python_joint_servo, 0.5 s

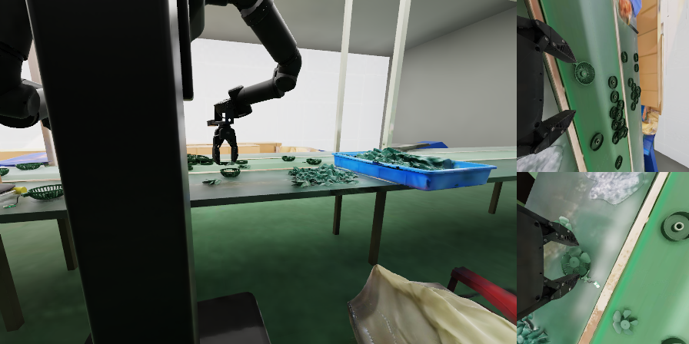R joints -43 -47 61 -97 -121 70 -63, 337 -203 63, 0 0 -100, 44 -90 0, 72. L joints 10 12 16 -116 -6 48 -37, 466 328 109, 75 -23 -62, -27 -96 3, 108. Camera -598 -123 212, 95 -23 -20, -24 -97 0
right.servo_j([-0.746, -0.820, 1.065, -1.686, -2.117, 1.223, -1.103])
right.gripper.move(0.072)
left.servo_j([0.172, 0.205, 0.271, -2.018, -0.110, 0.842, -0.647])
left.gripper.move(0.108)

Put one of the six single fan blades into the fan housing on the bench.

right.servo_j([-0.713, -0.868, 1.048, -1.727, -2.093, 1.221, -1.072])
right.gripper.move(0.066)
